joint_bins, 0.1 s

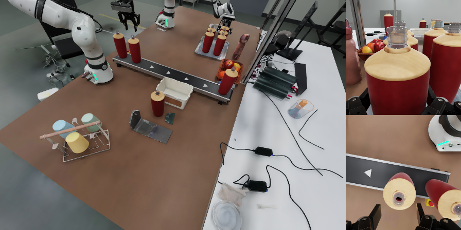R joints 41 -54 18 -159 14 105 124, 132 -291 306, 0 0 -100, -97 -25 0, 60. L joints 20 46 -5 -96 -70 98 143, 643 464 112, 10 -96 -26, -99 -10 1, 82. Camera 835 -1113 772, -22 55 -81, 89 45 6

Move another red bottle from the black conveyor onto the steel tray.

128 128 128 128 128 128 128 174 128 128 128 128 128 128 128 255
